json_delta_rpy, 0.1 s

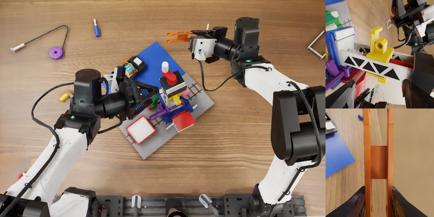R 501 -71 154, 59 72 -36, 64 -14 76, 28. L 294 59 189, 34 -86 -37, 21 -32 92, 52. Camera 29 21 890, 31 1 -95, -1 -100 -1

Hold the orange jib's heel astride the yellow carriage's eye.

{"right": {"grip": 0.00}, "left": {"position": {"x": 14.3, "y": -2.7, "z": 4.7}, "rotation": {"roll": -0.5, "pitch": 2.1, "yaw": 0.8}, "grip": 0.52}}
